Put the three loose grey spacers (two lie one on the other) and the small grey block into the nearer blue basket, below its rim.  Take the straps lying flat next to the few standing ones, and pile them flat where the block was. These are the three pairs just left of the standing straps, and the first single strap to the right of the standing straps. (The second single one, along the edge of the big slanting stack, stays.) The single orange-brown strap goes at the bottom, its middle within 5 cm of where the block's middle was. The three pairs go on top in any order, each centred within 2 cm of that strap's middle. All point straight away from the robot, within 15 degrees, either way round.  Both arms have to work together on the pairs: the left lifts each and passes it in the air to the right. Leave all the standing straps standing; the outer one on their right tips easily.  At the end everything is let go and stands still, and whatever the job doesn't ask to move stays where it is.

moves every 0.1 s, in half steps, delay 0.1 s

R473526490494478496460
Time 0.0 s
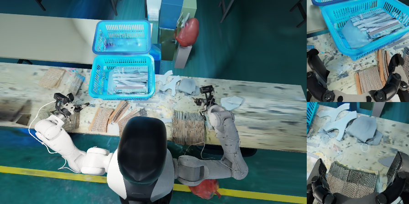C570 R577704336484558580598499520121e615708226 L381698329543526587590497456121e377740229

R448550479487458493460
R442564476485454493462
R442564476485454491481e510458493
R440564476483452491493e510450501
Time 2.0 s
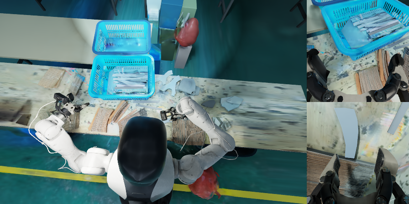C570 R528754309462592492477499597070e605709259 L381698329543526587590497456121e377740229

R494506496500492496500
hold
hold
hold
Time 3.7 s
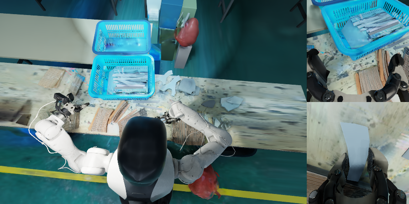C570 R522766305466593489469500595038e602709263 L381698329543526587590497456121e377740229

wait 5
R496464506
R493426515
R487400537504508502490
R481394547502516502490e488424533
R476388558502520504490e482416535
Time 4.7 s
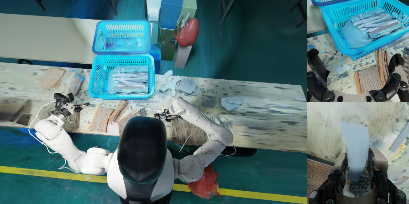C570 R519752307465593488473502596038e601702267 L381698329543526587590497456121e377740229

R476384566504524504490
R474384566504526504490
R470384566502526504490
R459404571502524504490e452426537
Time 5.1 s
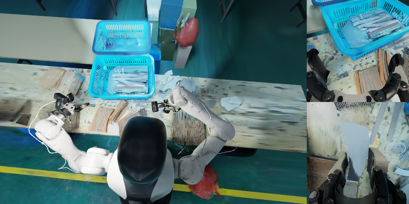C570 R514730319461592495490501599038e595688275 L381698329543526587590497456121e377740229

R447424576502522502490e440428538
R432456583502518500490
R418478588502516500490
R410494588500514500490
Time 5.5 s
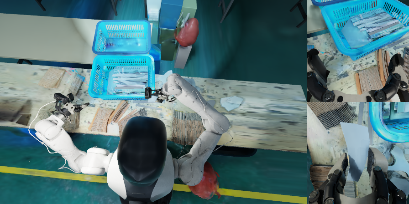C570 R502717335459591502505500600038e581677283 L381698329543526587590497456121e377740229

R406496591500514500490e379466542
R408502589500514500490e370468531
R414502588502516498490
R429522571500514498490
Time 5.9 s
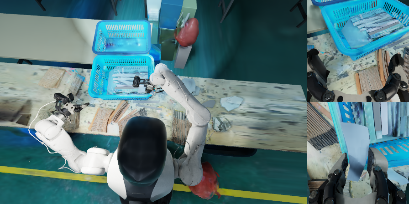C570 R483717353460591506515500599038e557673292 L381698329543526587590497456121e377740229

R441546552500510498490
R460570537500508498490
R467580522498506498490
R485570511
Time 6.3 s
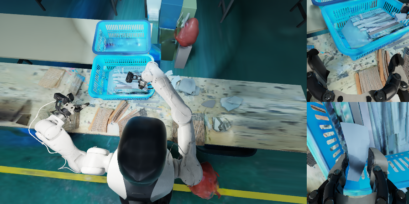C570 R472727363461592509521499598038e538677294 L381698329543526587590497456121e377740229

R494552502
R502524500500502500516
R502508500500500500516
R502500500500500500512
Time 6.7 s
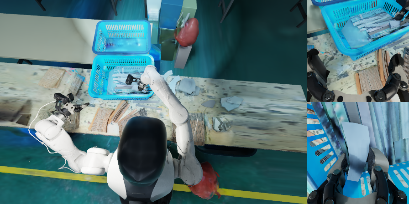C570 R470735364462592509522500597046e535681294 L381698329543526587590497456121e377740229

hold
hold
hold
hold
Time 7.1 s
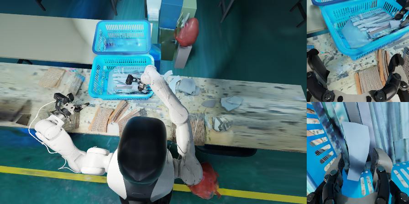C570 R470735364462592509523500597053e536680294 L381698329543526587590497456121e377740229

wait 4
R506458500506498500500
R514416497514498497500
R525406488520490497500
R537418479522482495500
R568450463529464488500
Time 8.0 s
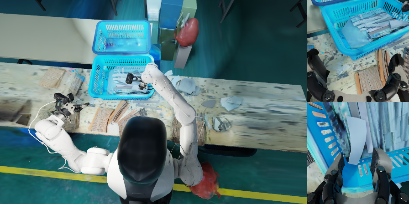C570 R475722362464592516518490598053e546673293 L381698329543526587590497456121e377740229

R589474448537446481500
R602490439539442477500
R602492437539442477500
R590500446536434475478
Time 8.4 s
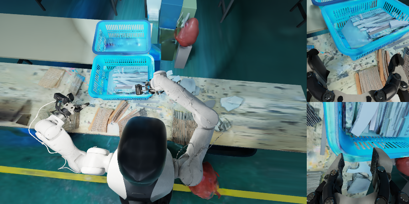C570 R493717353469591528478465591053e570667286 L381698329543526587590497456121e377740229

R579508456532430474478
R562516468526424468487
R576516475531406454500e513384421
R592526472534388442500e513408427
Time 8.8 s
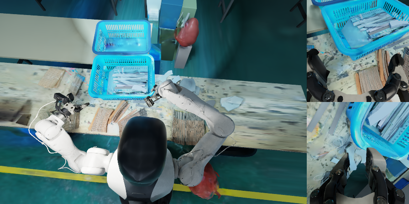C570 R503717348468588535441452566032e583661277 L381698329543526587590497456121e377740229

R600540463533372432500e513422429
R601552457535360421500e508430435
R605564453534352411500e504440444
R597584451530346410500e498458464
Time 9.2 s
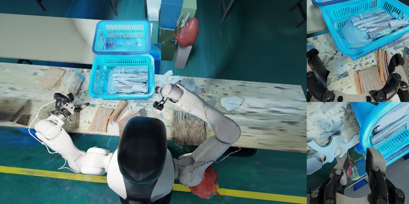C570 R508718350466585540412457518032e584652270 L381698329543526587590497456121e377740229

R587598456524346412500e491478487
R552616468517350423500e470500524
R513622483508362437500
R484620501501382456500e433536575
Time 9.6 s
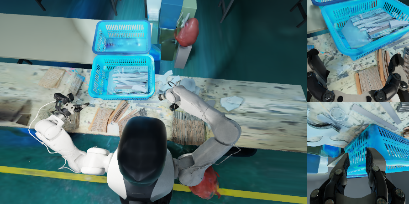C570 R514732346473592529425498434032e581650270 L381698329543526587590497456121e377740229

R467608510498402470500
R469600516499422492500
R477602520499434508500
R495566512496466506500e458524529
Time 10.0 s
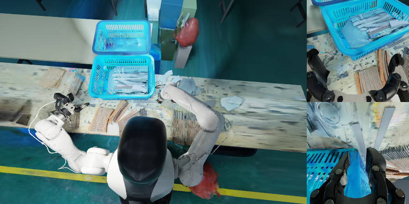C570 R507753348473595511487508401032e570658282 L381698329543526587590497456121e377740229

R506524504498494496500
R500500504
R498498504
hold
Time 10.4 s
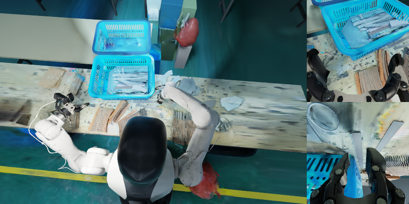C570 R507759348471595507496506400032e565660285 L381698329543526587590497456121e377740229

hold
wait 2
R498504502498498500500
R496508502
R492512501496498500500
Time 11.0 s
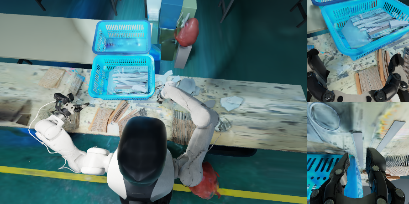C570 R507759349471596507496506400031e564661286 L381698329543526587590497456121e377740229

R492512501496496500500e466496506
R492512501496496500500e462492507
R498510502
R496508504496498500500
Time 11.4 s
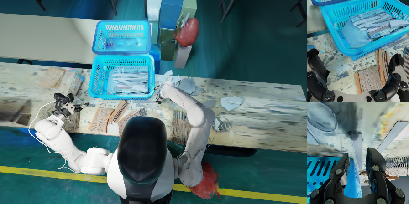C570 R505761349471596504498503400031e559661287 L381698329543526587590497456121e377740229

R494510500494498500500
R492512503496498500500e470502506
R494514500e470498504
R500512502
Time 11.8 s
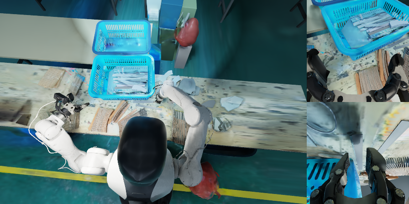C570 R504763349471596500500500400031e556662289 L381698329543526587590497456121e377740229

R500510502
R496512500
R498514498e478500504
R498510500e474496502
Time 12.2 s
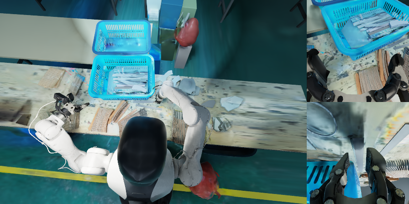C570 R504765350471596500500500400031e554663289 L381698329543526587590497456121e377740229

R502506502
R502504502
R500506500
R500508498e480498501
